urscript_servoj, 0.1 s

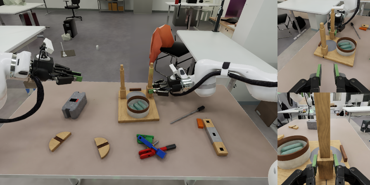R joints 130 -77 -107 -108 19 140 -110, 597 -82 71, -9 99 -14, 100 9 0, 33. L joints -72 -63 70 -159 11 169 59, 472 239 220, 42 -80 -43, -89 -46 0, 31. Camera -78 -1 563, 79 -2 -61, -1 -100 3
servoj([2.2746, -1.3369, -1.8622, -1.8854, 0.3239, 2.4368, -1.9123]) # right
rq_move(153) # right
servoj([-1.2643, -1.0965, 1.2298, -2.7793, 0.1901, 2.9532, 1.0345]) # left
rq_move(158) # left

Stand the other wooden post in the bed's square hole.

servoj([2.2785, -1.3454, -1.8704, -1.8824, 0.3193, 2.4403, -1.9219]) # right
rq_move(255) # right
rq_move(157) # left
